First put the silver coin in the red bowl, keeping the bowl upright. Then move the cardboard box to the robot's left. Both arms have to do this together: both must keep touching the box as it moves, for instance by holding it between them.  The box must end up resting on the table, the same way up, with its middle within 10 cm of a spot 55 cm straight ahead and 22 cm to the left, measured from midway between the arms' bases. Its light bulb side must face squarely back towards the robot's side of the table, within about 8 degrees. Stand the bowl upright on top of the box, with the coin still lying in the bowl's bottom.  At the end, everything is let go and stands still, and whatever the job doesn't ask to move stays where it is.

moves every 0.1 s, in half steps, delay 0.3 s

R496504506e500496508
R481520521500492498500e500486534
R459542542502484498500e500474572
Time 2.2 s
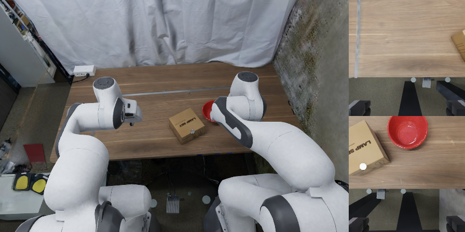C557 R561709379499600497600501507078e571622266 L437705375498600504600502505078e446622257

R432572562500474496500e497460618
R405608575498466496500e488454668
R383636579496460496500e474456705
R367656574494456496500e458468728
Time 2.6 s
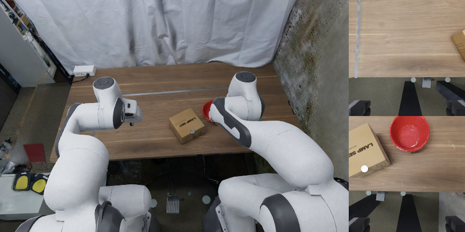C557 R558711383500600501599500512078e571620272 L437705375498600504600502505078e446622257

R360668562494454498500e442486735
R363668544494454498500e431506722
R376658527494458500500e428522696
R399634514494466500500e435530658
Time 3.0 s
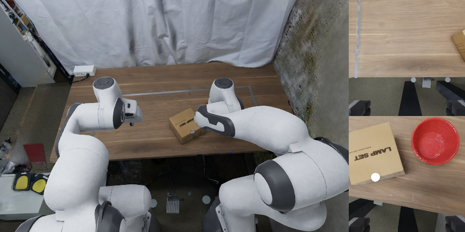C557 R539730391501600503595498532078e568616294 L437705375498600504600502505078e446622257

R429596510496474500500e451528613
R461556512498484500500e470520568
R483526511500490500500
R497510512500494498500
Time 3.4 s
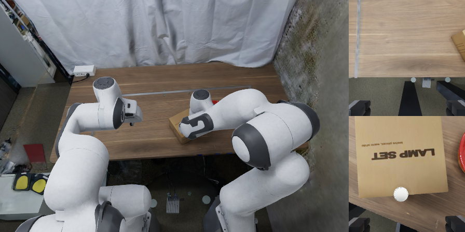C557 R522750393500600500588500548078e560617316 L437705375498600504600502505078e446622257

R503504510
R504506506
R504508504
R504508504
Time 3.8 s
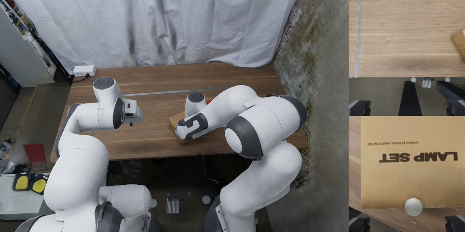C557 R520752393500600500587500550078e557619322 L437705375498600504600502505078e446622257

R500508502
R500506502
R498506502
R498504502
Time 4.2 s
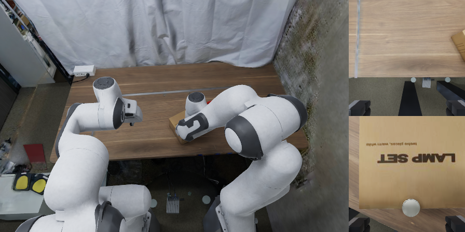C557 R521753394500600500586499551078e557619322 L437705375498600504600502505078e446622257

hold
hold
hold
hold
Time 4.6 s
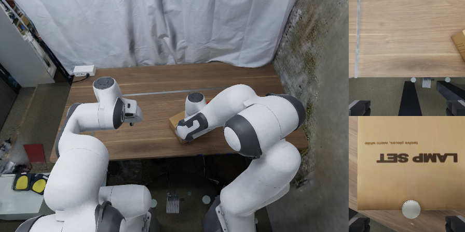C557 R520753394501600500586499551078e557619323 L437705375498600504600502505078e446622257

hold
R502508508500500500463
R501514514500498500463
R503520518500498500477
R501520518
R501522514502500502510
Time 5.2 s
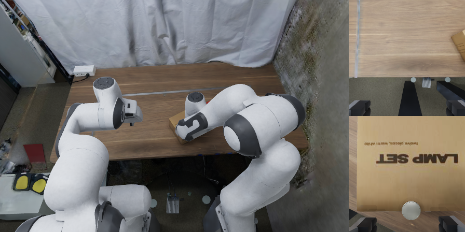C557 R520754395501600500586499552043e557620324 L437705375498600504600502505078e446622257

R499522510
R500522506
R500522504
R500522504
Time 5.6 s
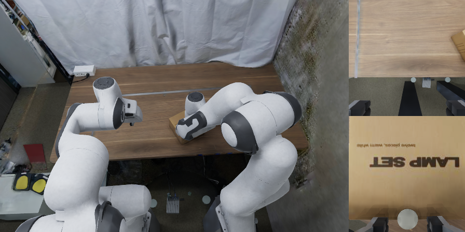C557 R520757396501600500586499552040e556621327 L437705375498600504600502505078e446622257

R502516504
R500510504
R500508504
R500508504
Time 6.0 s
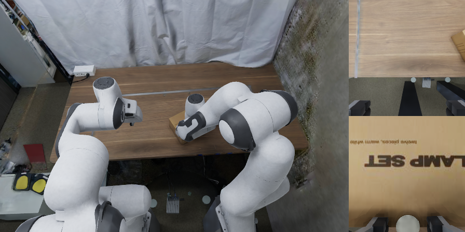C557 R520759396501600500585500552040e555622329 L437705375498600504600502505078e446622257

R502508504
R500508504
R502508504
R502508504
R500508504500500500495
R500508504500500500495
R502508504500500500494
R502508504500502500494
R502508502500500500494
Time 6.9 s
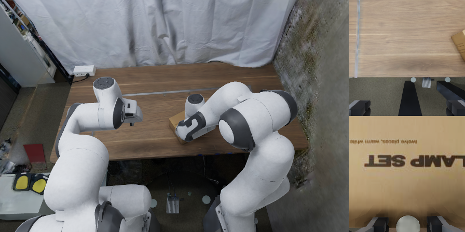C557 R520759396501600500585499552030e555622329 L437705375498600504600502505078e446622257

R502508502500502500494
R502508502500502500494
R502508502500502500495
R502508502500502500494
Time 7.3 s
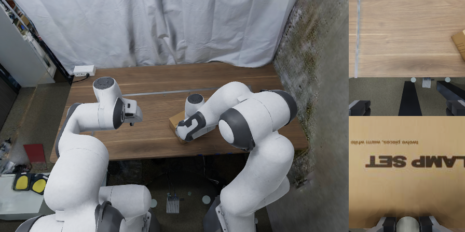C557 R520759397501600500585499552023e555622329 L437705375498600504600502505078e446622257

R502508502500502500507
R502508502
R502508502
R502508502
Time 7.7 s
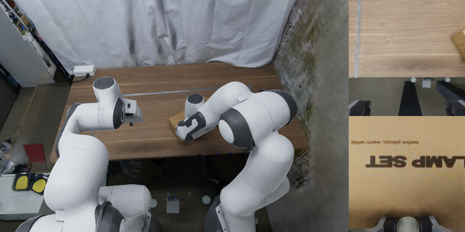C557 R520759397501600500585499553023e555622329 L437705375498600504600502505078e446622257

R502508502
R502508502
R502508502
R502508502
R502508502
R502508502
R509490511500498500500
R517472519
R532456534500490500500
R543442545500484500500
R555444551498478500500
R561450554498476500500
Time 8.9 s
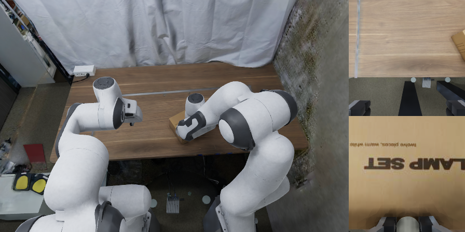C557 R521758399500600501584499554023e556622330 L437705375498600504600502505078e446622257

R563460552498474500500
R561468552498472502500
R559476554498472502500
R555484555496470502500
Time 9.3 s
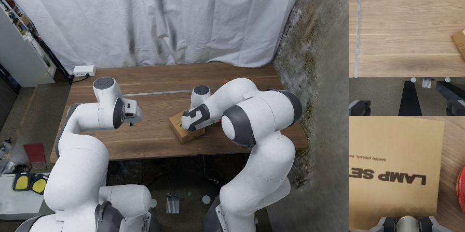C557 R530754409501600501577498564023e558622331 L437705375498600504600502505078e446622257

R553490559496470502500
R550492561494470502500
R550494561494470502500
R550494563496470502500
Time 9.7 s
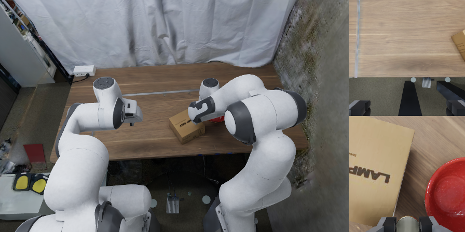C557 R541752418501600502566497576023e561623333 L437705375498600504600502505078e446622257

R548500563496470502500
R548506561496470504500
R541524555496472504500
R535540550496472504500
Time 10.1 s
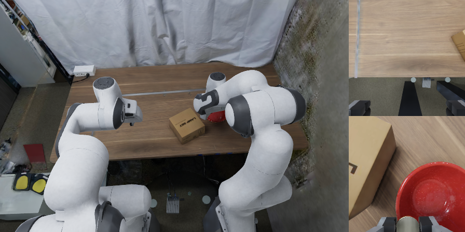C557 R550753427502600502552497585023e563626339 L437705375498600504600502505078e446622257

R522558537496474504500
R508564529498476504500
R497548520500482504500
R489540513500486504500
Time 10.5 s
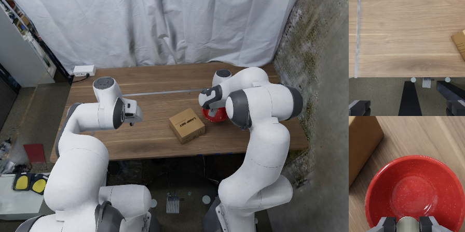C557 R558759434502600500539499592023e565631347 L437705375498600504600502505078e446622257

R487528509502490504500
R488520507502490502500
R488514507502492502500
R488508507502494502500
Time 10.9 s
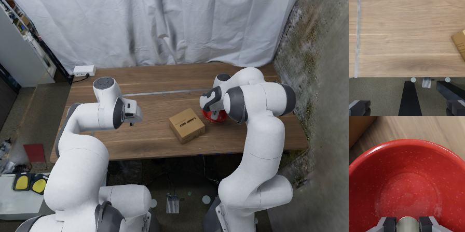C557 R559769436501600499532500595023e565636354 L437705375498600504600502505078e446622257

R488504507502496504500
R488502507
R488502507
R488502507
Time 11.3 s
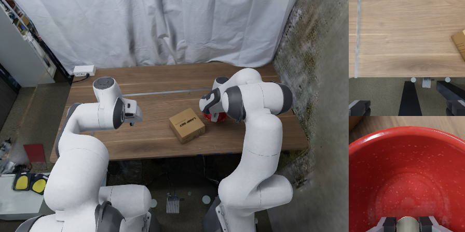C557 R559774436502600499529501596023e565639357 L437705375498600504600502505078e446622257

R488500507
R488494507504498504517
R487488509504498504517
R490484507504498504512
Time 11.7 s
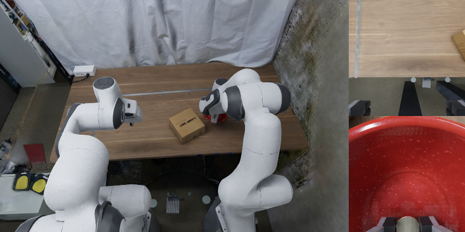C557 R559777436502600499528501596023e565641359 L437705375498600504600502505078e446622257

R490480507
R490480507
R490480507
R490482505
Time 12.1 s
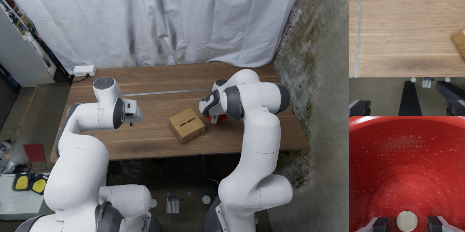C557 R559778436502600499528500596039e565642359 L437705375498600504600502505078e446622257

R494484502
R498486496
R500488494
R500492492
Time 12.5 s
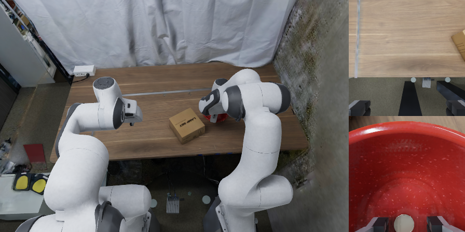C557 R558777437500600501527499596039e566641359 L437705375498600504600502505078e446622257

R500494492
R501498490
R501500490
R500500492
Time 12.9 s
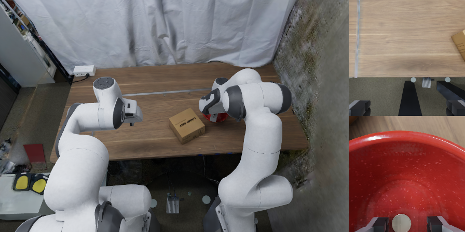C557 R558775438500600501527499596039e566641359 L437705375498600504600502505078e446622257

R500500496
hold
hold
hold
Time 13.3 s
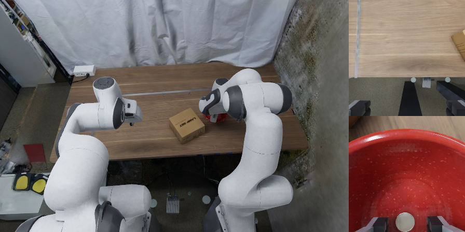C557 R558775437500600501527499596039e566640358 L437705375498600504600502505078e446622257

R500482502 L516514507502506498500
R500464502 L531526514502514498500
R498436500498498502539 L549544521504522496500
R498414500498494504539 L563558524504530496500
R492412496497482512525 L569566526504534494500
R488420491497474518500 L569566526502536494500
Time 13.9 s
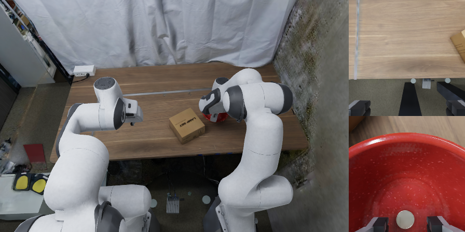C557 R558772437500600500527500596053e566638356 L439705376498600506600502501078e445622258

R485442487497472522500 L565564526502536492500
R483460485497472522500 L561560526502536492500
R479474485497474520500 L559558526504536492500
R475482486497476518500 L557556525504534492500
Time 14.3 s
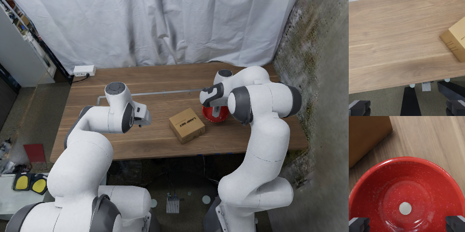C557 R556759437494600499515502599078e569633350 L448713380500600509599501486078e443620263

R473486486497478518500 L555556523504534492500
R471488486497480518500 L553556521504534494500
R471490486497480518500 L553556521504536494500
R473490486499480518500 L551556521504536492500
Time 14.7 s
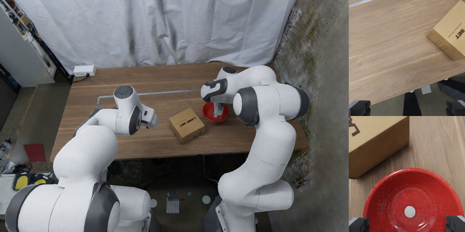C557 R554755435486599496500504600078e571630347 L457720383504599512595500469078e442617271

R471492488499480518500 L551556521502534492500
R471494486497478518500 L549556521502534492500
R471496486497478518500 L549556523504534494500
R471498488497480518500 L550554527504534494500
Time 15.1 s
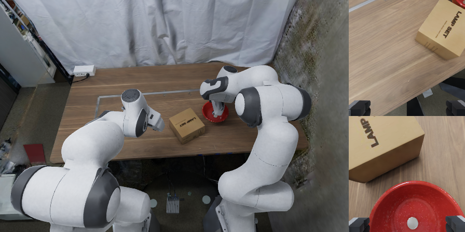C557 R549754433479598493488505599078e572630346 L464726386509599515589499454078e441616280

R471498490497480518500 L550554529504534494500
R471500490497480518500 L552554531504534494500
R468502492497480520500 L552556533504534494500
R466504494497480520500 L554558535504534496500
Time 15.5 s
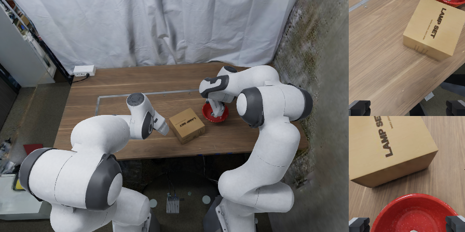C557 R546754430474596488475505597078e573630346 L471732388514598516580498440078e442615289

R466504494497480520500 L554562537504534496500
R464506496497480520500 L554564537506534498500
R464508498497482520500 L552564537506532498500
R466510502497484518500 L544562535506528500500
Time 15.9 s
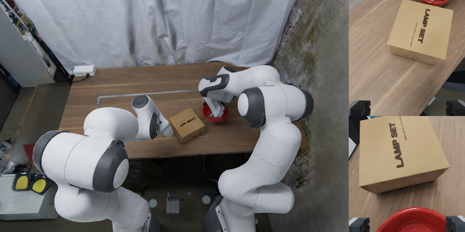C557 R542753427469594483463505593078e574630346 L479739391520597516569498427078e446616300

R470512504497488516500 L538556532504522500500
R475514509497492514500 L528544528504516500500
R477514511497494514500 L525538523502512500500
R479512513497496514500 L521532519502510500500
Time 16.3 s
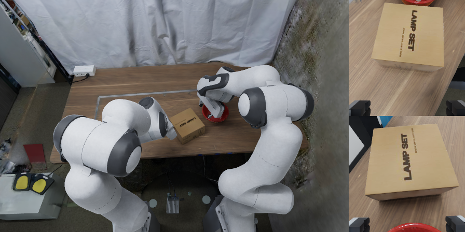C557 R538752424466592479453503588078e574630346 L486746394524596515558499418078e452618309

R481512515497498514500 L519530515502508500500
R481510515497498512500 L517528513502508500500
R481510517497498512500 L517528513502506500500
R481510517497498512500 L515528515502506500500
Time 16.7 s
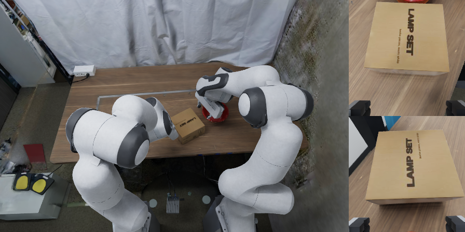C557 R536753423465591477449502586078e574630346 L488750396525596515554499416078e456619315

R481512517497500512500 L515528515502506500500
R483512517497502512500 L511524513
R485512517497502510500 L507520510
R487510517497502510500 L503516510
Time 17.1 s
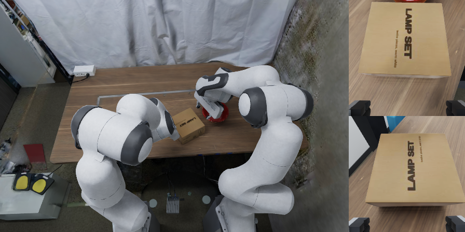C557 R535753422464590476447502585078e574630346 L490752397525596514552499415078e457621317

R489510519497502510500 L502514508
R489510519498504508500 L502512508
R489510519498504508500 L500508506
R489510517498504508500 L500504504
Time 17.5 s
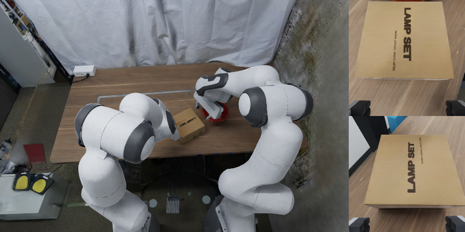C557 R535753422464590475446501584078e574630347 L491753398525596514551499414078e459622319

R493510512498502506500
R496506508
hold
hold
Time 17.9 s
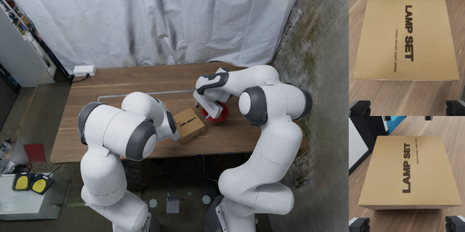C557 R533754424460588475447500585078e575632348 L491755399525596514551500414078e459622321

R500494496
R500494496
R502496496
R504496496
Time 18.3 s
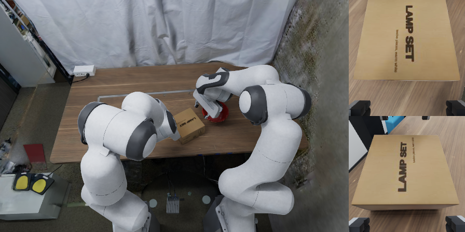C557 R533755425459588475448500585078e576633350 L491755399525596514551500414078e460622321

R504496496
R504496496
R504496496
R502496496
R502496496
R502496494
R502498494
R502500494
R502502496
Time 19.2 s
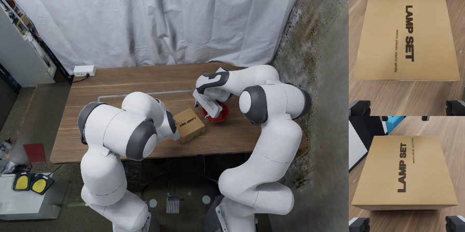C557 R533754425459588475447500585078e576633349 L491755399525596514551500414078e460622321

hold
hold
hold
hold
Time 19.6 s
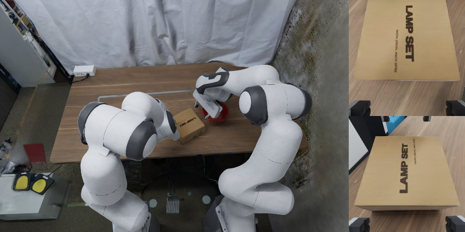C557 R533754424460588475447501585078e575632349 L491755399525596514551500414078e459622321

hold
hold
hold
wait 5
R498516502 L504518502
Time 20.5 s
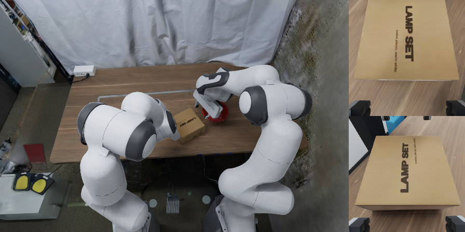C557 R533754424460588475447501585078e575632349 L491754398525596515551500414078e459622320

R500532500 L506534502
R500554500502500500500 L508558506
R498574500 L507580510502502504500
R496584502 L507592516
R494584504 L511596525
R490568503 L518580533
